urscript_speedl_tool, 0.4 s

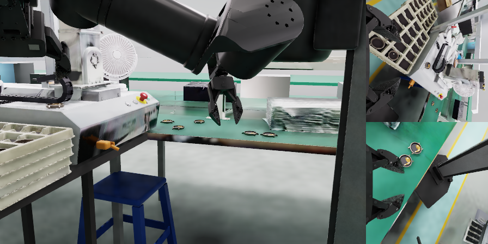R 156 234 1094, 15 89 -43, -96 3 -28, 59. L -290 50 616, -28 58 77, 95 2 33, 92. Camera 277, 0 21 98, 100 0 0

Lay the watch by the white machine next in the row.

speedl(in_tool([-0.121, 0.191, -0.052, -0.30, -0.16, 0.84]), a=5) # right
rq_move(90) # right
speedl(in_tool([0.000, 0.000, 0.000, 0.00, 0.00, 0.00]), a=5) # left
rq_move(0) # left
